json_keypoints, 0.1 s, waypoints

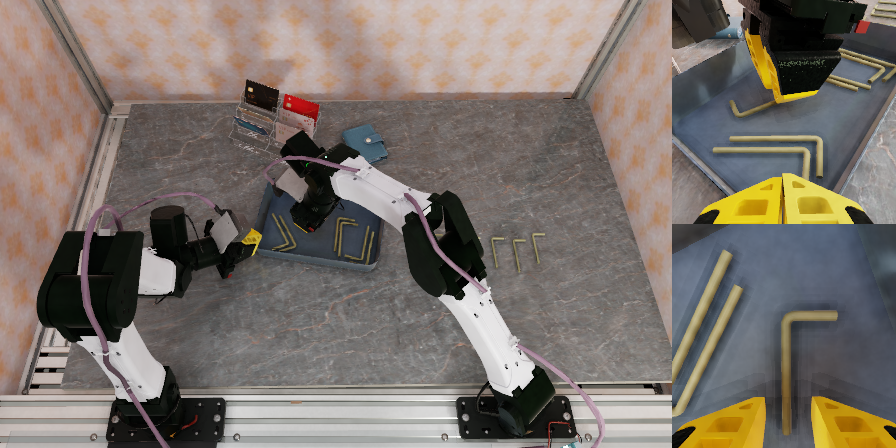R 402 62 26, 15 22 -96, 83 -56 0, 24. L 336 169 55, 48 -80 -36, -87 -49 -6, 0. Camera -149 9 952, 50 0 -87, -1 -100 0
{"right": {"points": [383.2, 34.9, 141.1, 383.5, 73.8, 25.5, 419.9, 49.4, 25.6]}, "left": {"points": [278.7, 265.3, 98.3, 327.0, 164.0, 54.8, 344.5, 173.7, 56.0]}}

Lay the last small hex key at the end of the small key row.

{"right": {"points": [384.6, 38.0, 124.8, 385.3, 78.1, 9.5, 422.2, 53.0, 9.6]}, "left": {"points": [272.7, 266.6, 88.1, 319.3, 167.7, 37.4, 336.5, 177.9, 37.3]}}
